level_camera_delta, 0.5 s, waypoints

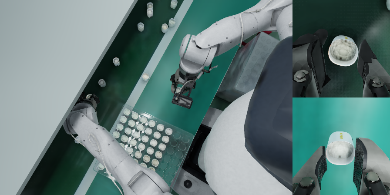R 133 889 191, -11 94 -33, -94 1 33, 28. L -248 971 176, -12 86 49, 97 0 25, 29. Camera 1011, 0 98 18, 100 0 0

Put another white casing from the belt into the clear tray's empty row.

R500500500500500500472 L515435480500506500471
